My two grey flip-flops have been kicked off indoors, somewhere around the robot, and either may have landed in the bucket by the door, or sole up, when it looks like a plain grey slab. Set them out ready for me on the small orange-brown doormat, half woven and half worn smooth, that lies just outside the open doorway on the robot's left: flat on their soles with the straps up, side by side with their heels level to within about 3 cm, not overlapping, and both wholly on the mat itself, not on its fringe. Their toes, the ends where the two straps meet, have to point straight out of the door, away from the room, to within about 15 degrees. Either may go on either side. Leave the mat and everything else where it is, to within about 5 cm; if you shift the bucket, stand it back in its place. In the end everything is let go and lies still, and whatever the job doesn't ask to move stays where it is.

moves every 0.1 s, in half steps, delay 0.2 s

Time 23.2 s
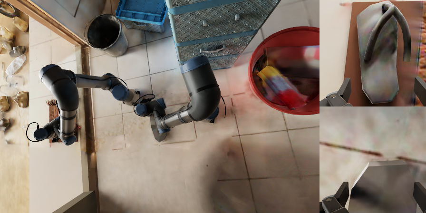C576 R423786268500600500594500534088 L219751224450586494488500599087

R502508501
R502508501
R500508500
R502506500
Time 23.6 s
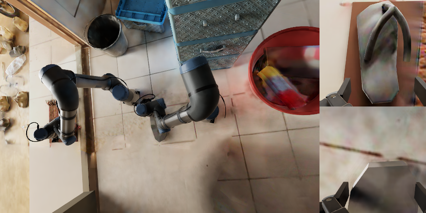C576 R423787268500600500594500534088 L219751224450586494488500599087

R502506501
R502508501
R500508500
R500508500
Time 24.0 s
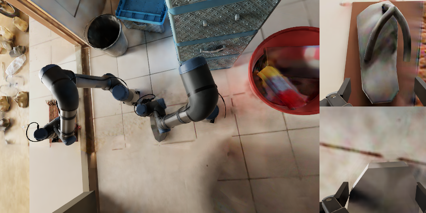C576 R423788268500600500594500534088 L219751224450586494488500599087

R502506501
R502508501
R502506501
R500504500
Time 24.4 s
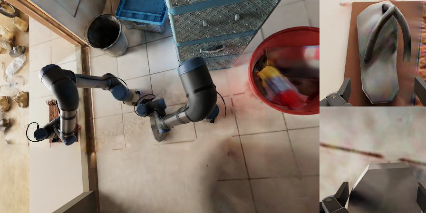C576 R423789268500600500594500534088 L219751224450586494488500599087

hold
hold
hold
R500500500500500502460
R500500500500500502460
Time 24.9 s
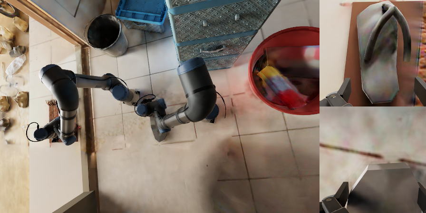C576 R423789268500600500594500534088 L219751224450586494488500599087

R500500500500500500460
R502500500500500500466
R502500500500500500466
R502500500500500500466
